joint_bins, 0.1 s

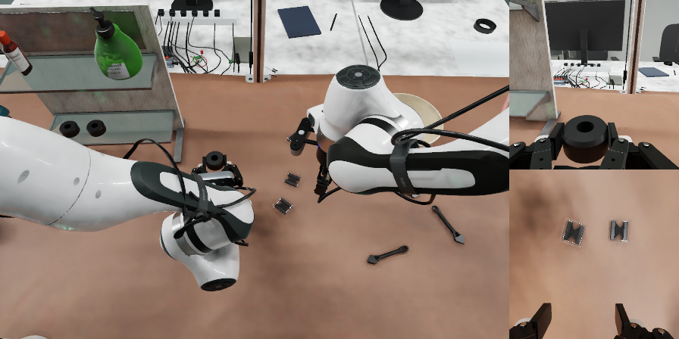R joints 23 9 17 -124 -5 132 -24, 427 -173 170, 1 -2 -100, 93 -38 2, 72. L joints -37 28 -25 -127 110 102 -151, 488 114 168, 97 12 -21, 12 -99 1, 52. Camera 14 2 887, 53 0 -85, 2 -100 1

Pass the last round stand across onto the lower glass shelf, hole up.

126 124 126 121 130 131 129 204 130 128 129 127 126 128 126 32
